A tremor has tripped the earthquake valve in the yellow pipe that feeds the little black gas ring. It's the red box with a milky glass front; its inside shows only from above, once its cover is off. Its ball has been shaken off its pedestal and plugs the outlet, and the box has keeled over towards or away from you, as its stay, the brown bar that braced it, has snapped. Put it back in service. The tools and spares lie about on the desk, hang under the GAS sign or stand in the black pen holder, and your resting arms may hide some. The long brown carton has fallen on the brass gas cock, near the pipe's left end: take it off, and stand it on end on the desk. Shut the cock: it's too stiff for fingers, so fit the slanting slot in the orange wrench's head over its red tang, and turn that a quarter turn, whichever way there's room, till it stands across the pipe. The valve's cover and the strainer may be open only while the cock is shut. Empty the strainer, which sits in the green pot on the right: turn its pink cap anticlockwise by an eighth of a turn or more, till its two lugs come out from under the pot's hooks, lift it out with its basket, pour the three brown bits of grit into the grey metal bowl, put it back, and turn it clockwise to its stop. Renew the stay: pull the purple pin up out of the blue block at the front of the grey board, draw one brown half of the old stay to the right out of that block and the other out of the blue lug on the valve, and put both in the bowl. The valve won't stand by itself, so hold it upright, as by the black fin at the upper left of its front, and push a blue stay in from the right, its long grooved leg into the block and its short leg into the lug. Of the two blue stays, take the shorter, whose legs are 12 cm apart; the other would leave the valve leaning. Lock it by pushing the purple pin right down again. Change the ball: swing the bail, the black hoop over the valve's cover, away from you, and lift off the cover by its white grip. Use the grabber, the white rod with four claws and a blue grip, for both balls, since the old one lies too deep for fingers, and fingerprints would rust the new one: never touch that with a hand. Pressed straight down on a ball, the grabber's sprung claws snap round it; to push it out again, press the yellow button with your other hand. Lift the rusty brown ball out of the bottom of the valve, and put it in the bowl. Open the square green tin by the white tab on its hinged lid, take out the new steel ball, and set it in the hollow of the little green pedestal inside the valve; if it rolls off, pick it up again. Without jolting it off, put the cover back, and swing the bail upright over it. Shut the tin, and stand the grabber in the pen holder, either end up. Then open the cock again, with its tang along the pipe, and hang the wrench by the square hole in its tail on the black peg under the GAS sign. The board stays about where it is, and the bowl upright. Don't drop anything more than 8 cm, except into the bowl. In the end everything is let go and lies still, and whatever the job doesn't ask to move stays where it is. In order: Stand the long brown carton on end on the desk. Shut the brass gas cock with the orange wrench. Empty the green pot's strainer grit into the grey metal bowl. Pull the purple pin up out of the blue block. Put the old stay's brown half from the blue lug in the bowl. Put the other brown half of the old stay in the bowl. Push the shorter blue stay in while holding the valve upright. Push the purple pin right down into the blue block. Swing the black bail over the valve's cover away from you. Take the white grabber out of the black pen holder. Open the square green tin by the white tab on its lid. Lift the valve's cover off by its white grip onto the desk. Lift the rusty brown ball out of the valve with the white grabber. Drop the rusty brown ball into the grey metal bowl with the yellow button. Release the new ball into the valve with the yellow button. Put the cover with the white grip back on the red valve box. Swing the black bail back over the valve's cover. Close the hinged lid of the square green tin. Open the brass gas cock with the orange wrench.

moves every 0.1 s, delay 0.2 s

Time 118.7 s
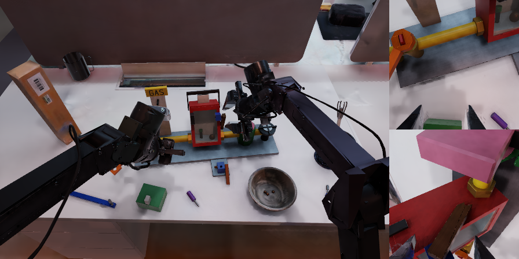C551 R516649379454579540508549413047 L470640347512581557598500480029

R500500504501501500460
R501498503501501500473
R500500501500500500492
R500500501500500500492
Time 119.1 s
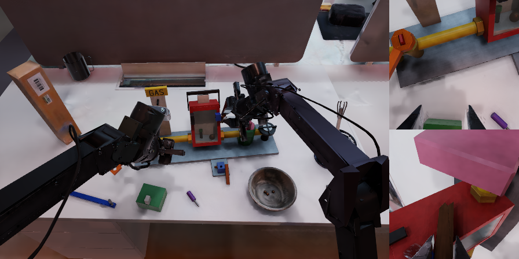C551 R515649381455579541508550414015 L470640347512581557598500480029

R500500500500500500492
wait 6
R504500500
R508500501
R514500502
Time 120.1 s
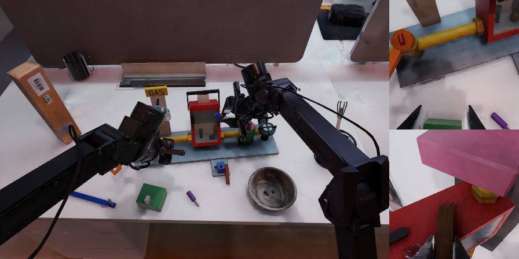C551 R515649381454579541508550414015 L470640347512581557598500480029

R520501501
R523501502
R526501505500503497490
R525492497501503497490
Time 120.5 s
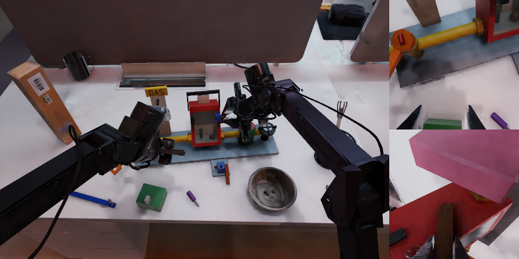C551 R516649380450577539509550414015 L470640347512581557598500480029

R516482484
R520480465501499498490
R529486450500499496490
R533498442495496484490
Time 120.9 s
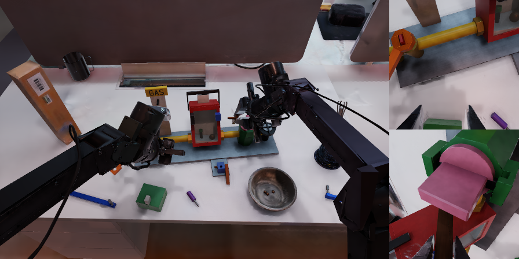C551 R526646374455580540508549413015 L470640347512581557598500480029

R534505442491492474490
R533514440487490467490
R534520440485489464490
R533525445487489464490
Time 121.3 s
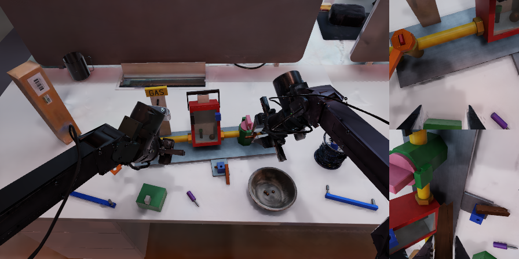C551 R536646355470590531522538410015 L470640347512581557598500480029

R531527449488490466490
R522531465492493476490
R514534479495496485490
R508527492499498493490
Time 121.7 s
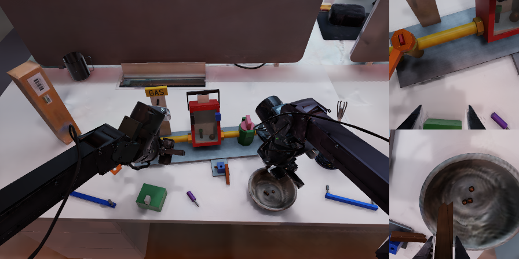C551 R546657333509599509546504411015 L470640347512581557598500480029

R504519498500499497490
R503510500500500498516
R503504500500500498516
R503501499500500498512
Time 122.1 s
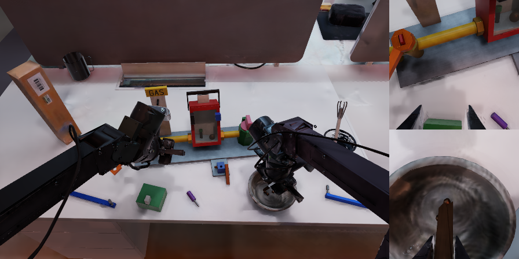C551 R547666330513599508547501412017 L470640347512581557598500480029

R504501499
R504501498
R504501498
R503500499
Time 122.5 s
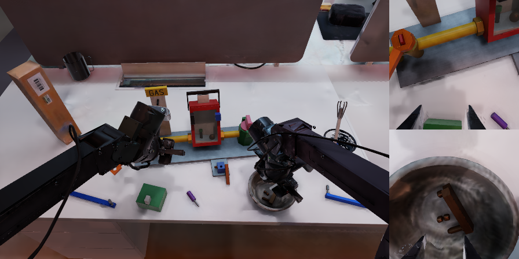C551 R547666330513599508547501412029 L470640347512581557598500480029

R500479499
R497458499498500498500
R475468510502489498496
R456490517505479497500
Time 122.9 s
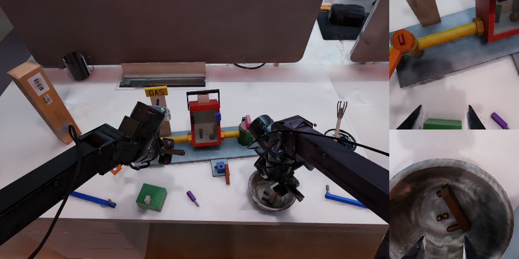C551 R547658331515599508548500412029 L470640347512581557598500480029

R454509517508466496500
R464510518511460495500
R472512518513457494500
R470513517513456495500
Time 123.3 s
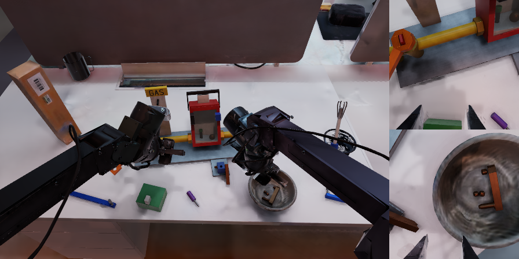C551 R532659337514597521577503436026 L470640347512581557598500480029

R469517516513456495500
R469520516513456495500
R476518512510466496500
R481515508507475498500
